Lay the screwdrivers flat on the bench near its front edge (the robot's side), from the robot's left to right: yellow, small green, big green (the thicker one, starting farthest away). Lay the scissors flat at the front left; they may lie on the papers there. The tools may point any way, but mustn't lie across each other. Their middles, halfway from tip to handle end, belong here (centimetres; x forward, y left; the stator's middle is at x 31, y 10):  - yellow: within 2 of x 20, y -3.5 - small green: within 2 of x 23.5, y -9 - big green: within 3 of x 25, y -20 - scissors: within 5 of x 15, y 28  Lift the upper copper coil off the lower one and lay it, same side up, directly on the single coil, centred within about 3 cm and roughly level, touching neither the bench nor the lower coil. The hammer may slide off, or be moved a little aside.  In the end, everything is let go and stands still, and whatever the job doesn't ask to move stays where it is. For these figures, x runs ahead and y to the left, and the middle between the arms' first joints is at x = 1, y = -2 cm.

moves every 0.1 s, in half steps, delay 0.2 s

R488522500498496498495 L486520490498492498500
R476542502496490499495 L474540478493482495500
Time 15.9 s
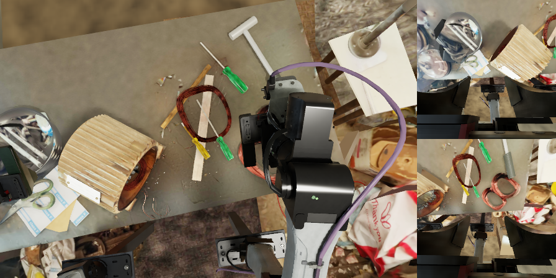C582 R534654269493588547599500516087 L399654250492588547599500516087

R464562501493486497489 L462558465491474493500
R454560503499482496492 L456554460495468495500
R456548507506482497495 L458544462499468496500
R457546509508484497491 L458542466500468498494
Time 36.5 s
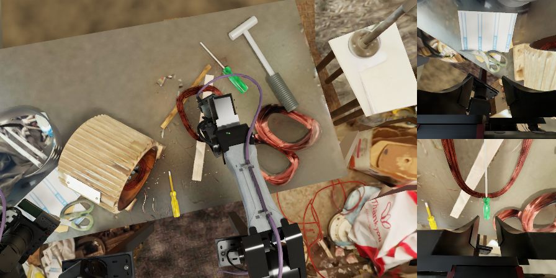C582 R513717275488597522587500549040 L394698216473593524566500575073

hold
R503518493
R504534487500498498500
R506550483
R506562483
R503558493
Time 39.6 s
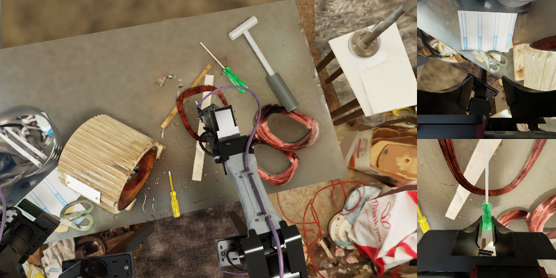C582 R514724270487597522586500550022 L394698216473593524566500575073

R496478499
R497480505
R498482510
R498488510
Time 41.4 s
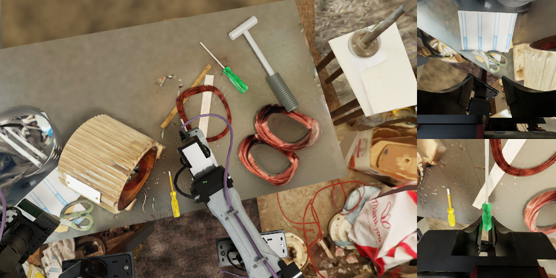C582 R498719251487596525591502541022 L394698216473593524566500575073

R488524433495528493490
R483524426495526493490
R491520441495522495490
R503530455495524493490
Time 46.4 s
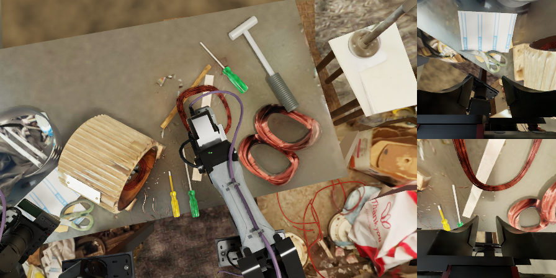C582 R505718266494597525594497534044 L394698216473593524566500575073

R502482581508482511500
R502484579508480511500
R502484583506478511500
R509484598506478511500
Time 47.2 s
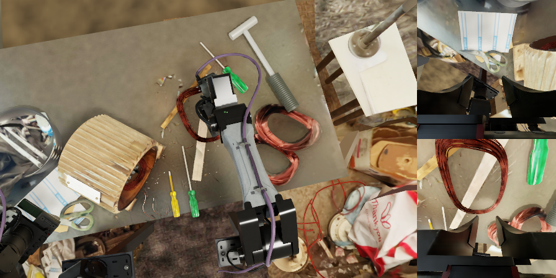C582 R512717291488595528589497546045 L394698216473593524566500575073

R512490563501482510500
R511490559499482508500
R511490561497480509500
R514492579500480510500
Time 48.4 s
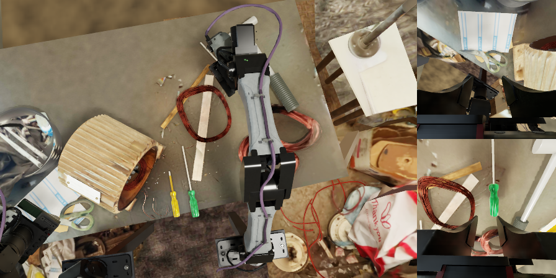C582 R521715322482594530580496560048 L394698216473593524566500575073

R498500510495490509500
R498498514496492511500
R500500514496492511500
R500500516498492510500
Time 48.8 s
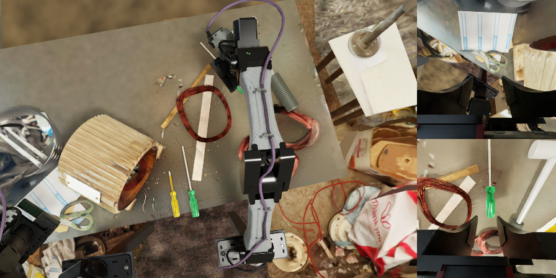C582 R522715324481594529578497563048 L394698216473593524566500575073

R500500510497492509500
R497502505495494509500
R494500501495494509500
R494500499498496510500
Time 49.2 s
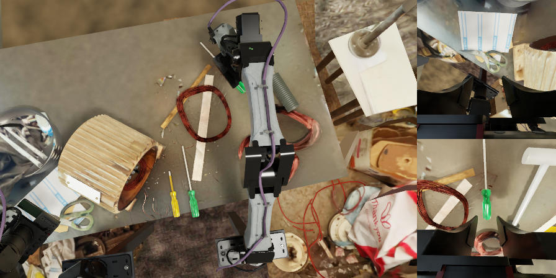C582 R523715327480594529577497564048 L394698216473593524566500575073

R494502499498496510500
R494502499498496510500
R496502499497496509500
R496500501499496504500
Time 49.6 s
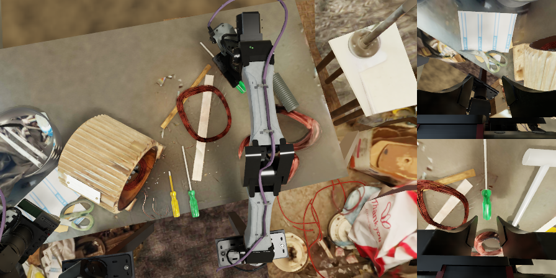C582 R523715327479594528577498564048 L394698216473593524566500575073

R496500501
R496498501
hold
hold
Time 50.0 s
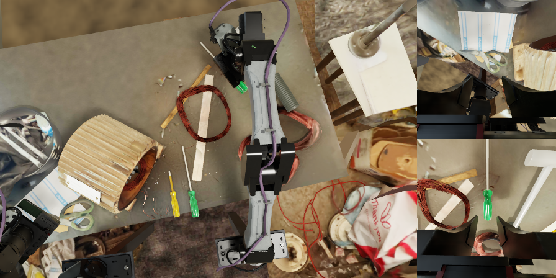C582 R522715327476593527576501565048 L394698216473593524566500575073

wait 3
R498522502
R499542504500498500500
R501562504
R501578504
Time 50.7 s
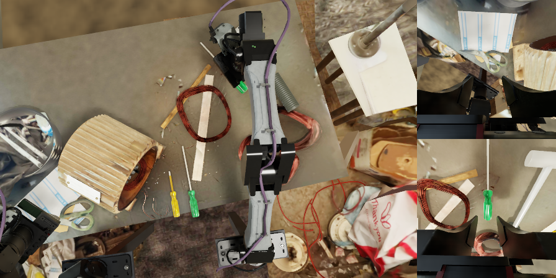C582 R522715327476593527575501566048 L394698216473593524566500575073

R499578506
R500568510
R498546512506498501500
R498530514506498501500
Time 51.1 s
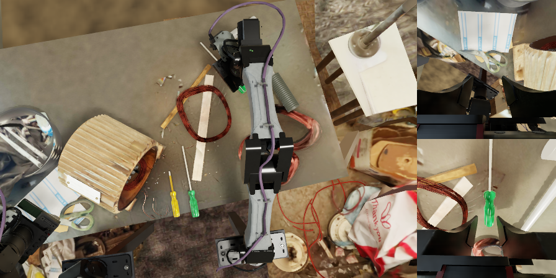C582 R522725326476594523575503566048 L394698216473593524566500575073

R500520512506498501500
R499518508
R499516504
R500518502
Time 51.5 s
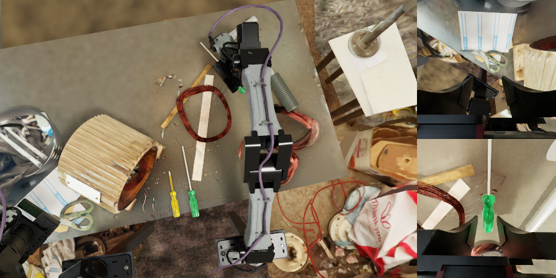C582 R522728327476594525574502567048 L394698216473593524566500575073

R500518500
R500518498
R500512498500500500460
R500506502502502500460
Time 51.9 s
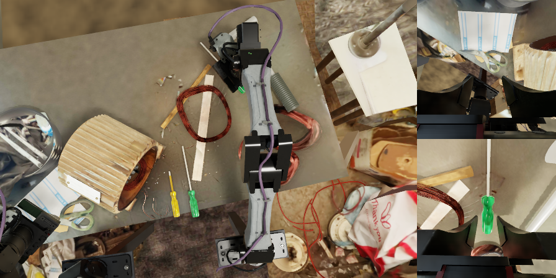C582 R522729327475594525574501567048 L394698216473593524566500575073

R500500502500502500467
R500500498500502500473
R500500500500502500473
R500502498500502500473
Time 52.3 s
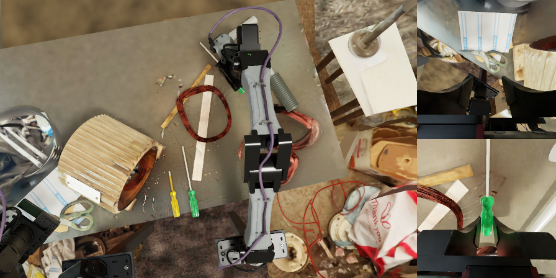C582 R522730327475593526574501567028 L394698216473593524566500575073

R500484498
R498468498
R497446492
R496424488
R494404487
R494384487
R495392493506502501490
R497402496508502501490
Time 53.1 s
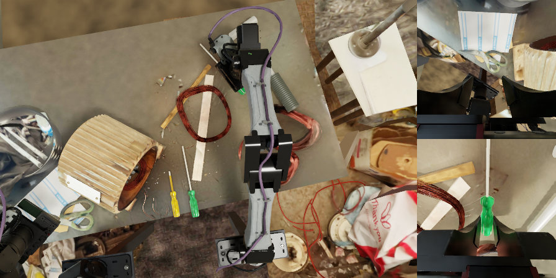C582 R522729326476594524574502567028 L394698216473593524566500575073

R498412498508502501490
R496416501510502500490
R497416505512502500490
R497418505512502502490
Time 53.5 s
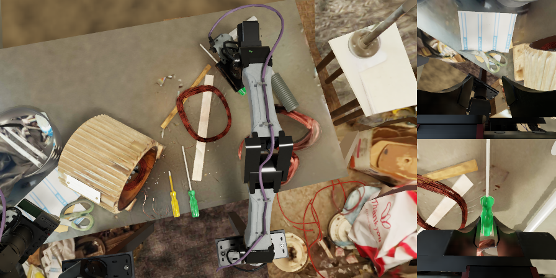C582 R523726325476595521574504567028 L394698216473593524566500575073

R495424507512502502490
R497442507510500500490
R496472503
R497504496
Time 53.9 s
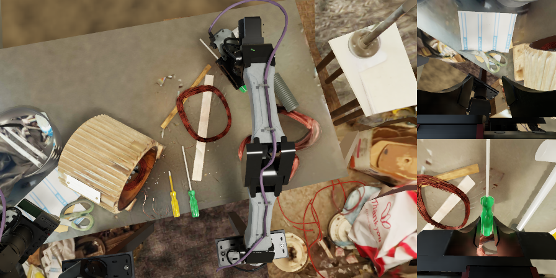C582 R522717325475593526575501566028 L394698216473593524566500575073

R497520494
R497520496
R498518498
R498518500
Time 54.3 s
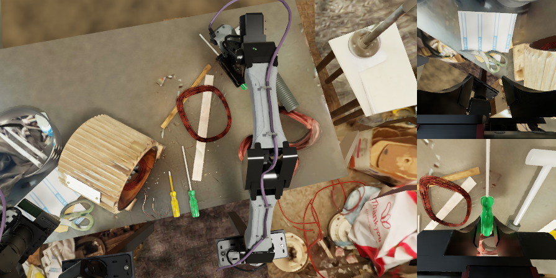C582 R522713325475593527575500566028 L394698216473593524566500575073

R500518500
R500518500
R502518500
R502516500
R502516500
R502516500
R502512500
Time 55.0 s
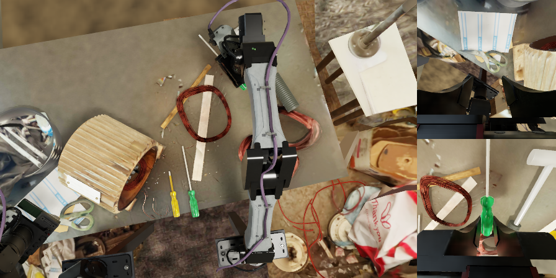C582 R522714325475593527575501567028 L394698216473593524566500575073

R500506502
R500502502
R500502502
hold
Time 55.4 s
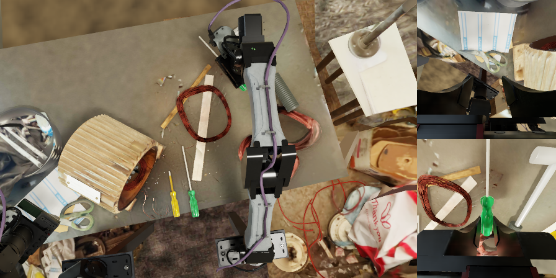C582 R522715325475593526575501567028 L394698216473593524566500575073

hold
R500500476
R501500451
R499492423502502500490
R497452428514502500490
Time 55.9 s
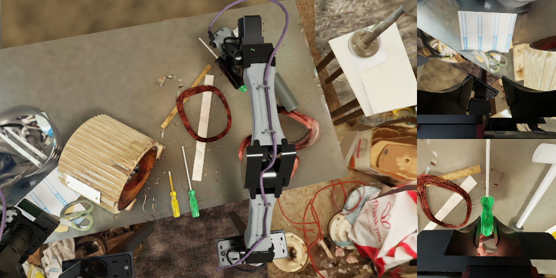C582 R522719322476594523575503567028 L394698216473593524566500575073

R494422448527504502490
R493420455529504502490
R496438448524504500490
R497456438518504499490
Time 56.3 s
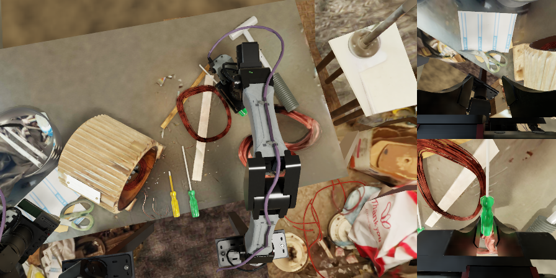C582 R522722306476595517575507566028 L394698216473593524566500575073

R498464432514504500490
R500464431514504500490
R500460435516506500490
R500460433516506500490
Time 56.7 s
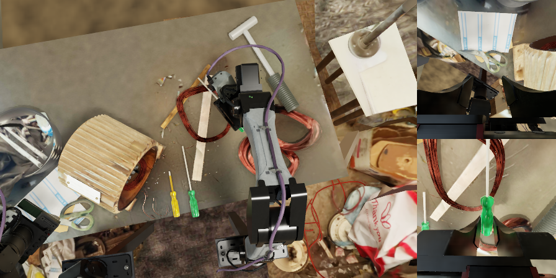C582 R521720292475595519575506566028 L394698216473593524566500575073

R500464431516506500490
R501468429514506498490
R501472427514506498490
R503474427514506498490
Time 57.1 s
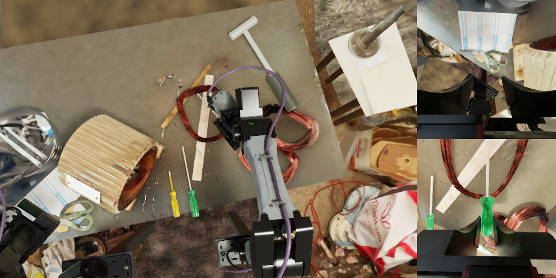C582 R521718279475594521575506565028 L394698216473593524566500575073

R503474427512506498490
R505476424512506496490
R504480422510506497490
R506484418508506497490
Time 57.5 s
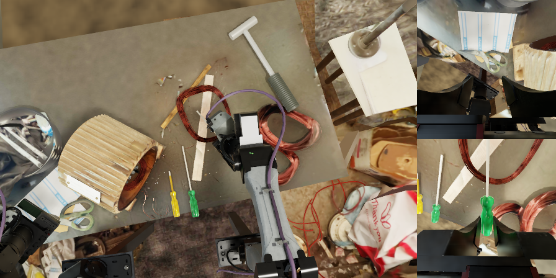C582 R520717265474594523576505565028 L394698216473593524566500575073

R505488414506506497490
R506494408503508495490
R508496422501508496490
R511512440499508496490
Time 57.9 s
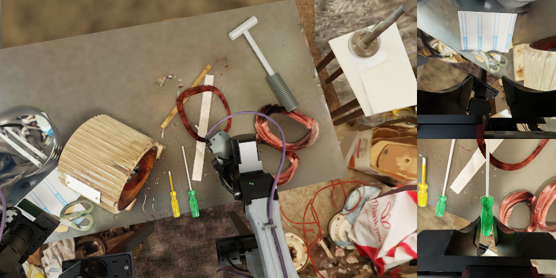C582 R519716253474593527576502565028 L394698216473593524566500575073

R512528458499508496490
R512540470499506494490
R508536489503504495490
R505524509512504498490
